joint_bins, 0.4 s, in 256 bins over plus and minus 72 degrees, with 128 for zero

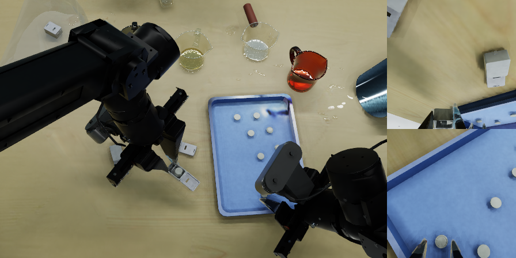R joints 30 56 15 -9 -17 -20, 187 -137 18, 37 56 -74, 82 -57 -2, 20. L joints -38 109 79 -59 26 -93, 229 23 49, -26 -35 -90, 82 -57 -1, 17. Camera 2 12 711, 40 -4 -92, 0 -100 4

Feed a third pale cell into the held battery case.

127 130 126 132 127 128 9 128 128 128 128 128 128 21
